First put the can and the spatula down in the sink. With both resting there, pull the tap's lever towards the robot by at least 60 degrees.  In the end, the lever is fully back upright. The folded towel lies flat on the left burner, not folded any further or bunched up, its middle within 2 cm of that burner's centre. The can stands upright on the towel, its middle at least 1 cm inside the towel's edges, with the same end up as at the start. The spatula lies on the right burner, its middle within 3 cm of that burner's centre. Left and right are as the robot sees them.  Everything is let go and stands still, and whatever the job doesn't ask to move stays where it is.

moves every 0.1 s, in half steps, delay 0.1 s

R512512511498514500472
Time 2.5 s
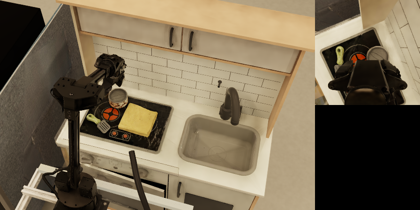C553 R463740447482596520435504424056

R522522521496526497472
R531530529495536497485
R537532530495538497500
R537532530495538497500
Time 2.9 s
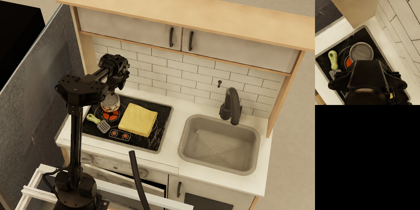C553 R466745451485597520423501437029

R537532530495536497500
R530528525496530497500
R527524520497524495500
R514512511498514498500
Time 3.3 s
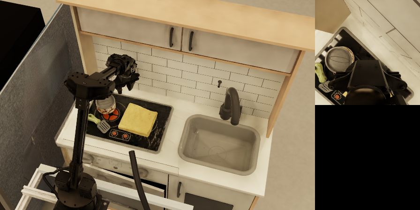C553 R473751456490598518410499457029

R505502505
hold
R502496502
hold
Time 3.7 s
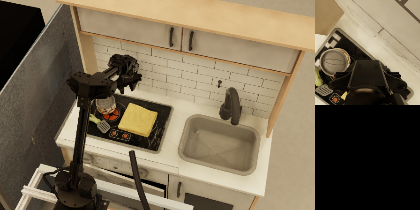C553 R474752456491598518408499460029

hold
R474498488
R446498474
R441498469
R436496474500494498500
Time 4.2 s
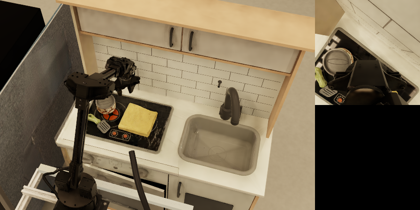C553 R471752454492598519407500464029

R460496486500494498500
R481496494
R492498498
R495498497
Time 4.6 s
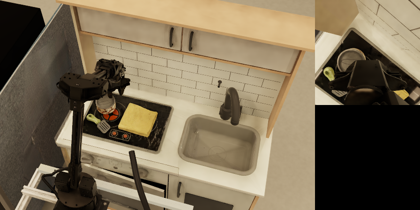C553 R465752452492598519407500463029

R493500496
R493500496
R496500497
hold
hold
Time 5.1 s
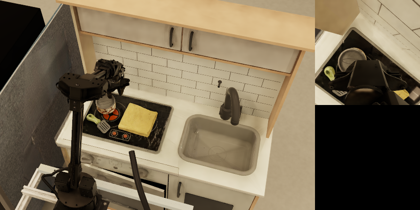C553 R465752451493598519408500462029

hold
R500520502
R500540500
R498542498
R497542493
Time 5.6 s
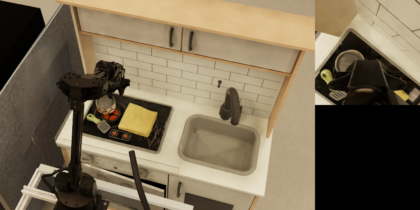C553 R465755452494598521407503463029

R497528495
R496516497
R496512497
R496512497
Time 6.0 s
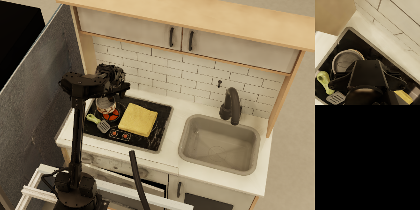C553 R465758452495598521407503463029

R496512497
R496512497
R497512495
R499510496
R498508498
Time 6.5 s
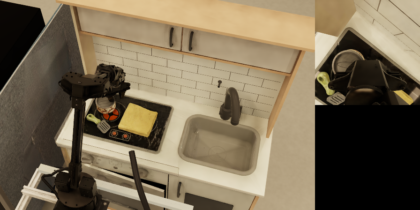C553 R465758453494597522407502464029

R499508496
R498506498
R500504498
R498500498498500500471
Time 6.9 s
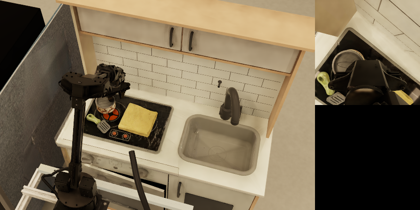C553 R465758453494597522407502463029

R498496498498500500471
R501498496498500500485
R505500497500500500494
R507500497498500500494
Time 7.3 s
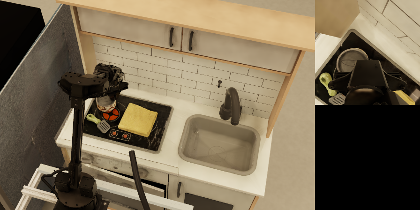C553 R463758453493597522407502462006

R505500497498500500494
R505500497
R506498499
hold
R507470495
R511440494
R550442478502518498495
R589448465507534497495
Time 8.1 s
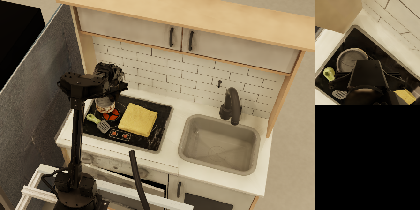C553 R464755450492598518407499462006

R615466450505544497495
R622478446504548499495
R620482445504548499495
R620482445505548497495
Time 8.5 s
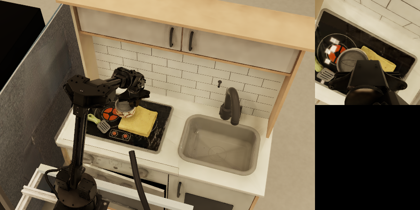C553 R484752440497598518401500485006

R620482445504548499495
R618484445504548499495
R620484443505548497495
R622484444505548497495
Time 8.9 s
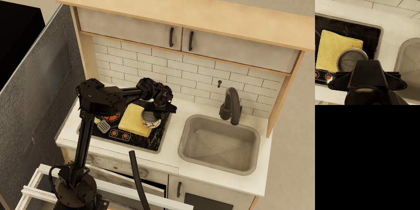C553 R505751428503598518401501512006

R622486444504550499495
R620486441504550499495
R617490441502550498495
R617494441503552496495
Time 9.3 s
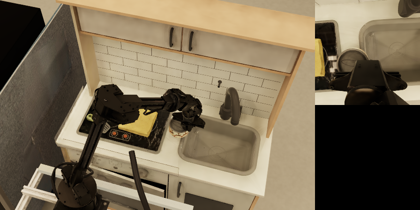C553 R527751417509598517408501539006

R592532452503538496495
R569568461502524498495
R537590481500514500495
R517594495502508498495
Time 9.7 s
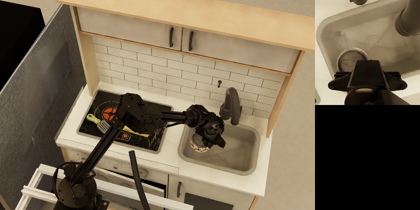C553 R541762408511598514419501558006

R507568504502504498495
R509544504
R513514507503500495495
R509504506
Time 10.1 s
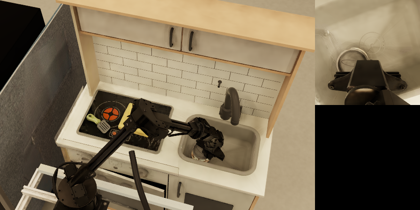C553 R543775407512598514420501561006

R505500505502502498516
R505496505502502498516
R505498503502500498512
R503498505
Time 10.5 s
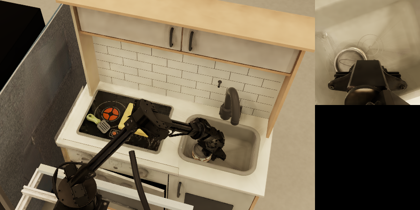C553 R544775407513598515421501561020

R505496505
R505494505
R503496505
R505496503
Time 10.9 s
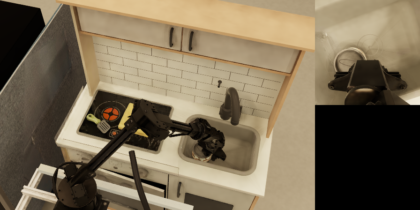C553 R544775407513598516421501561021

R503498505
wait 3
R500470500
R500442500
R498408502
R497376504
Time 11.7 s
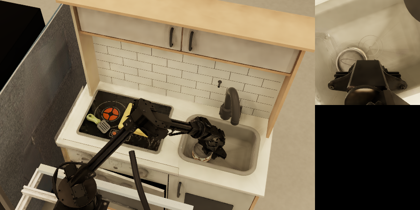C553 R544771408512598516420500560021

R469396510501488496521
R444422515501476496521
R415456523498462498511
R397478532498454500500
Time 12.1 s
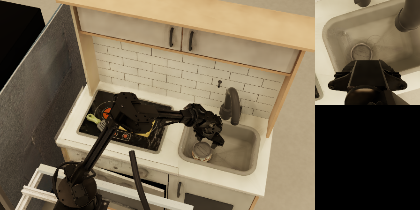C553 R537755408512598517415501552041

R390484536500452500500
R392486537503452496500
R392486537503452496500
R391488534502452498500
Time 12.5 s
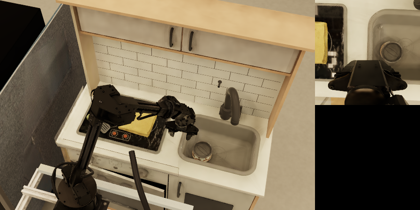C553 R516754414504598519402500521041

R389488534502452498500
R389488534502452498500
R389490534502450498500
R389490534502450498500
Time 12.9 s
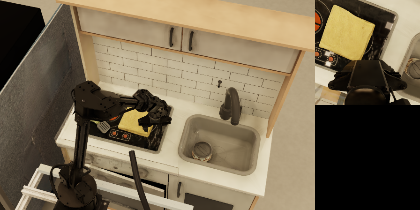C553 R495754420498598519401500489041

R387492532502450498500
R385490533502448498500
R383492531502448498500
R385492531502448498500
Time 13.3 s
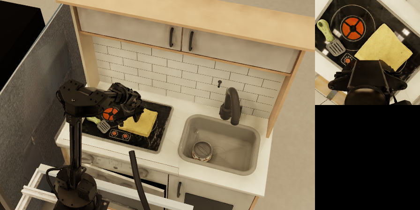C553 R474754427491598518409500458041

R388496528502448498500
R393502525502450498500
R416508519500460498500
R439512516500468498500
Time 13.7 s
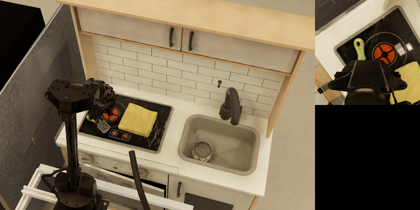C553 R454755431485598514426499433041

R469504512502482498500
R489498506502492498500
R497492505
R499492504
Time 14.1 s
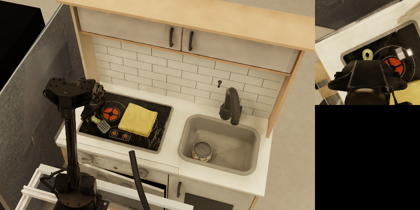C553 R448757432484598512433498426041

R499492504
R499492506
R499494504
R502496502
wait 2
R500516500
R500534502
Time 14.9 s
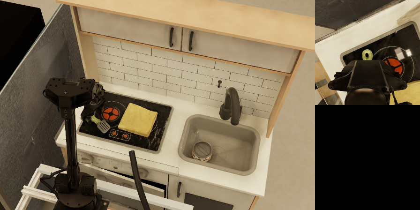C553 R448757433485598513434500425041

R498536500
R497536493
R497522495
R499514496
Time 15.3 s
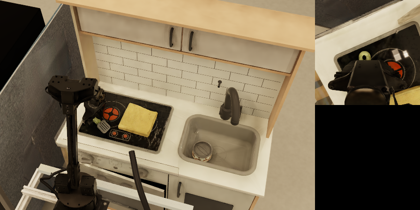C553 R448762434486598514435502424041

R499508496498502502460
R499506496498502502460
R499504496498504502473
R499504496498504502478
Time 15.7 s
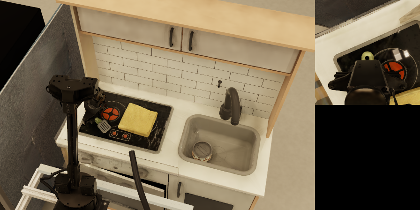C553 R448763433486598514435501424023

R496504497500502502478
R498504498500502502478
R501504496
hold
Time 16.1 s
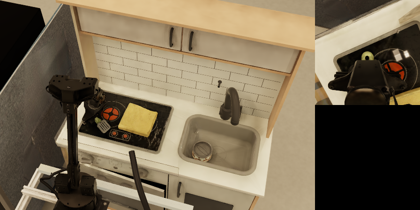C553 R448763434485598515434501424023

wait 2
R507472497
R511442494
R556444487502504498490
R597460477502508498490
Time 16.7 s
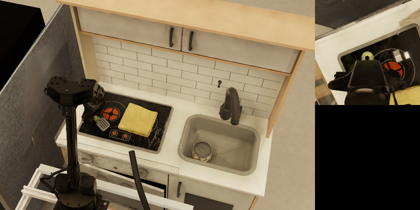C553 R449758433484598514437501423023

R628482465500510498490
R633492460498512500490
R631494460498514500490
R629494461500514500490
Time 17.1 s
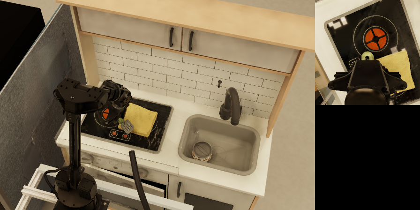C553 R471755427486598514436502423023

R628494463502512500490
R630496464500512500490
R631498460500514500490
R629498459500512500490
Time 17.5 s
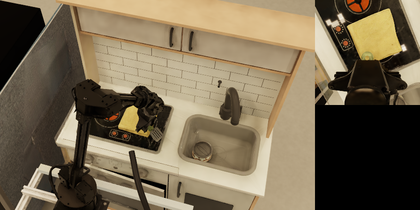C553 R494755421486598516433502426023

R629498457498510500490
R630498456498508500490
R628504455498508500490
R626508455498510500490
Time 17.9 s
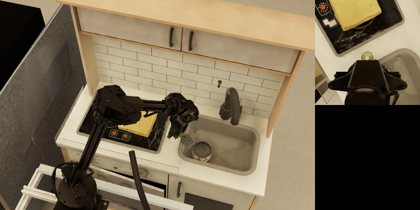C553 R518754415486598517430502429023

R624514456498508500490
R623522458498506500490
R613544466498506500490
R604564471498508500490
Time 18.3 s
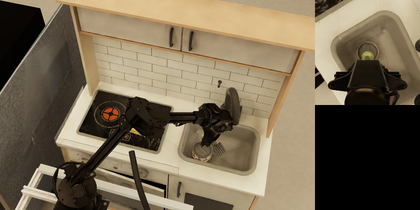C553 R542758409487597518427503431023

R564590485
R533606497
R514586503
R505560503
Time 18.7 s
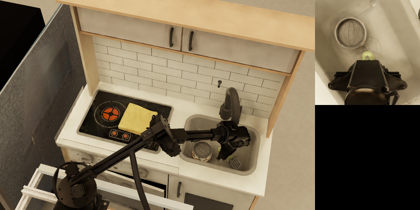C553 R553775407486597518425501433023

R504530501
R508504502
R506500499498500498516
R504498499498500498516
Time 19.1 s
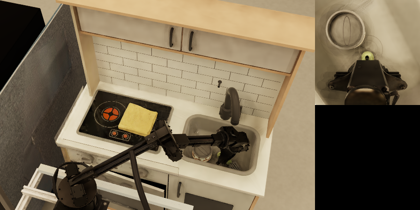C553 R554781408486597518426501433023

R502498498498500498513
R504498499
R502496498
R502498498
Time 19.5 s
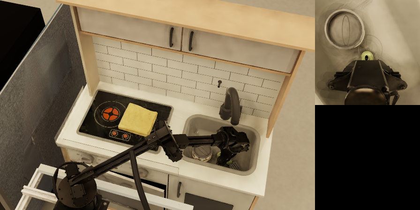C553 R554781408486597518425501433037

hold
R499470496
R495442493
R498426500508506502495
R505420503518510504495
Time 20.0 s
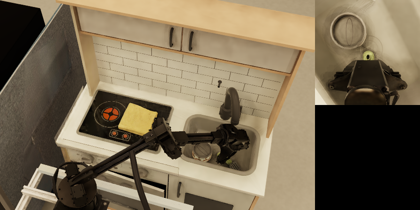C553 R554775407487598517426502433036

R503438505529518508495
R505456503537522510495
R511466496539524510495
R513468497537524510495
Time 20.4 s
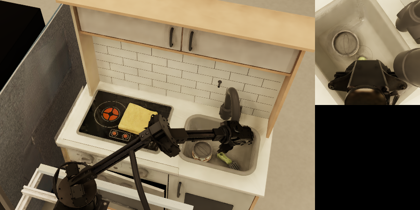C553 R554765411485591539419511443030

R512468500537524510495
R511470504539522508500
R513472507539522508500
R513474507539522510500
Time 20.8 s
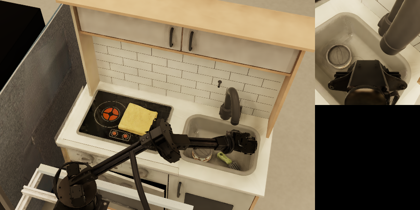C553 R556759414487576564410518460025

R512476509539522510500
R512482511539524510500
R512484513537522510500
R512490511537522510500
